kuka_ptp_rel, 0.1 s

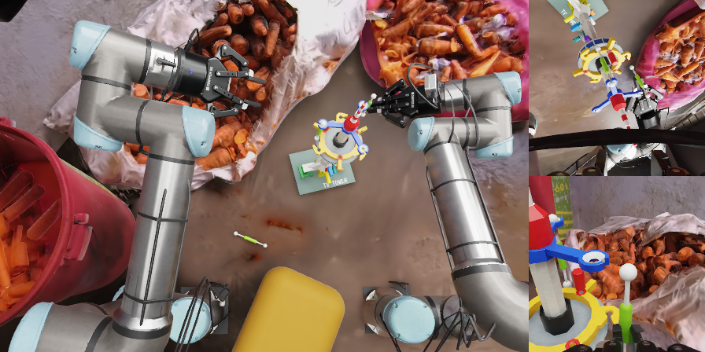R joints -90 -98 -100 -64 149 -257, 549 -197 349, 8 86 -51, 99 -11 -4, 10. L joints 79 -92 75 -91 -147 -268, 472 107 594, -1 -86 -51, 92 -21 33, 41. Camera 139 92 1265, 24 0 -97, 0 -100 0

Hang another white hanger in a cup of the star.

R: PTP_REL {A1 -0.02, A2 0.00, A3 0.07, A4 -0.10, A5 -0.04, A6 0.20}
R: GRIP(0.0)
L: GRIP(40.2)
